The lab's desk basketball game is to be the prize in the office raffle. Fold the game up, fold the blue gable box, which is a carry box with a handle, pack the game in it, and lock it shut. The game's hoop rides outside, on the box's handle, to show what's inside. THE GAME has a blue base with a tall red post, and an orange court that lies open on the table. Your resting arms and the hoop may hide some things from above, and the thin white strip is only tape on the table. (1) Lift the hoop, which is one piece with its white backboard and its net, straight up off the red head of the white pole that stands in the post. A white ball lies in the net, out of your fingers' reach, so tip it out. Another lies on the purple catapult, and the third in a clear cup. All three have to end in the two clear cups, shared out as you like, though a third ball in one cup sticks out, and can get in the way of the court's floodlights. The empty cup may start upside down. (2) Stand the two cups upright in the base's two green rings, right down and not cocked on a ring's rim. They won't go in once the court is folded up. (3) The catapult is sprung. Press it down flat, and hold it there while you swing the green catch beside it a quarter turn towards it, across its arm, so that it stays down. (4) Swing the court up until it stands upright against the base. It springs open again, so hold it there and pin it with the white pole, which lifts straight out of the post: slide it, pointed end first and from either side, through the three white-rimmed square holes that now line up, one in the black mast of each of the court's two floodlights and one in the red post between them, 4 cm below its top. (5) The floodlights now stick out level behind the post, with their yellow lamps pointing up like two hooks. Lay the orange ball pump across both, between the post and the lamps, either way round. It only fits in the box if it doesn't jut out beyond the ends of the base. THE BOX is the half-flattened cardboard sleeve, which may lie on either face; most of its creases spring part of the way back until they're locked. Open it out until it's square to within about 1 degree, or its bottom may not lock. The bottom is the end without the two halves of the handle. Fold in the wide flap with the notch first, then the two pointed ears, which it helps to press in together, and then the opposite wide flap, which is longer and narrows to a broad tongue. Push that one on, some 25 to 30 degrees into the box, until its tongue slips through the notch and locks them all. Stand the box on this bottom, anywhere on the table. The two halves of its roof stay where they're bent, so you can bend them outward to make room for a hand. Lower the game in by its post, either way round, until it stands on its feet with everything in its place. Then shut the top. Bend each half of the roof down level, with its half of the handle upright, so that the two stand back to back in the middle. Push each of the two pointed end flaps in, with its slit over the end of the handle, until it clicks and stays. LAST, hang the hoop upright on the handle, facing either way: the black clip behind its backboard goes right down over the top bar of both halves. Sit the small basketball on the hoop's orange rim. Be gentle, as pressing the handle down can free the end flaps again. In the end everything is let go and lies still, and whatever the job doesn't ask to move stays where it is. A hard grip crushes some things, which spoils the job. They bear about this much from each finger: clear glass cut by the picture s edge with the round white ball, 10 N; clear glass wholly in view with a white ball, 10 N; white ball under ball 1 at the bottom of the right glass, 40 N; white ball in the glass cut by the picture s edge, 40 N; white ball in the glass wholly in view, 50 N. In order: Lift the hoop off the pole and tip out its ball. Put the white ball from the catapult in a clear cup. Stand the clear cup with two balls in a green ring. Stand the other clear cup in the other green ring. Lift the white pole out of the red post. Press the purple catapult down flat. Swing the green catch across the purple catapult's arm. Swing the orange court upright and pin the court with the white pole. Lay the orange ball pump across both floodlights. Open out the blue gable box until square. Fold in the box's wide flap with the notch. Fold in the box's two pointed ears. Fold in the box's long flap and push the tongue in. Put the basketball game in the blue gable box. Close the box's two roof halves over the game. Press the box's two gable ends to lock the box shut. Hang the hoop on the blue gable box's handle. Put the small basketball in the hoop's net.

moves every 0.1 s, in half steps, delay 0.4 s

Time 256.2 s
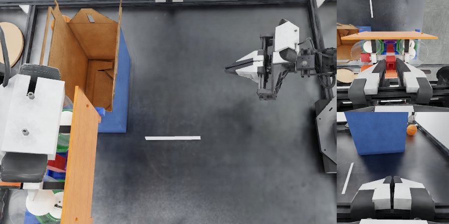C573 R526666329409540513486499401000 L451593265513599500500500400020

L501500515
L501500530
L500502546
L500504552
L500508563
L500510570
L500510576
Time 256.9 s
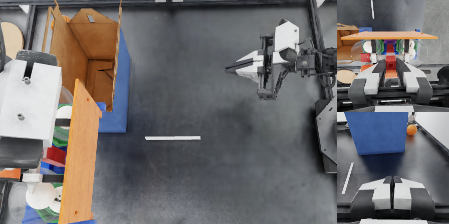C573 R526666329409540513486499401000 L451591268515599500499500400020

L499508580
L502510578
L500510578
L500510578
L500512576
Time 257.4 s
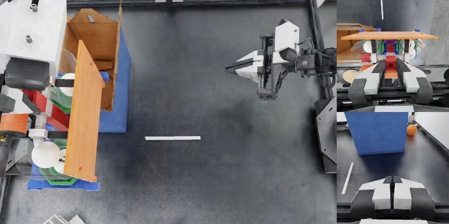C573 R526666329409540513486499401000 L451591285515599500499500400020

L502510577
L502510577
L506512571
L509512568
L510514560498500506490
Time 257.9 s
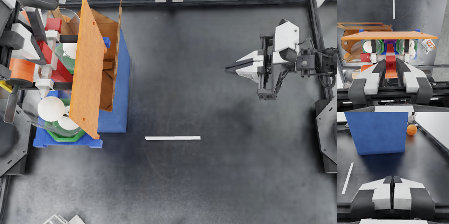C573 R526666329409540513486499401000 L451591301515599500499500400020

L508512553
L507512544
L509512543
L508514534
L508514526
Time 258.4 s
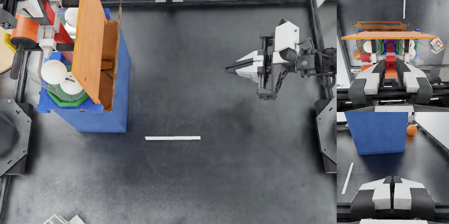C573 R526666329409540513486499401000 L450591317515599501500501400020

L508518513
L506524506
L508532501
L503534499
L499528497
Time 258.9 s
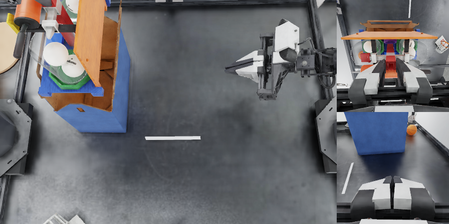C573 R526666329409540513486499401000 L450591324515599501500501400020

L499524497
L497524497
L496526499
L497524497
L499516497
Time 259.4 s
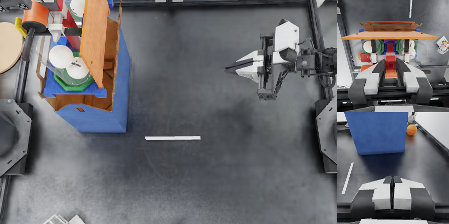C573 R526666329409540513486499401000 L450596324514599500500500400020

L499512497
L499510497
L499510497
L499508497
L501508496
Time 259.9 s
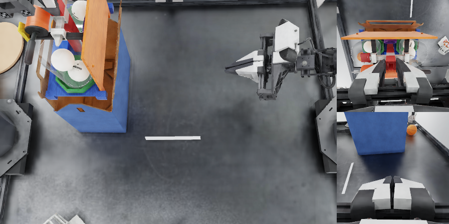C573 R526666329409540513486499401000 L450599325514599500500500400020

L501506498
L501506498
hold
hold
hold
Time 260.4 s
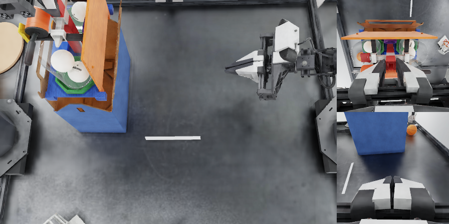C573 R526666329409540513486499401000 L450599324514599500500500400020

hold
L503508499
L502518501501500503490
L502524501
L503526499501500504490
L503528497
L501530496
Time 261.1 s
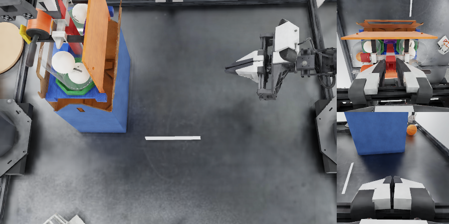C573 R526666329409540513486499401000 L450601324513599499500499400020

L501530498
L501532498
L501530498
L501532498
L501532498501502503490
